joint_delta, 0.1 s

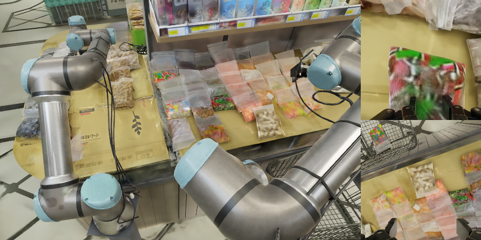R joints 44 -128 111 -95 -69 -41, 374 -360 419, 49 0 -87, 1 100 1, 88. L joints 104 -42 53 -100 -90 78, 743 623 108, -1 0 -100, 90 43 -1, 42. Camera -319 22 924, 67 6 -74, 9 -100 1

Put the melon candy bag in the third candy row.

L500487464546500500461
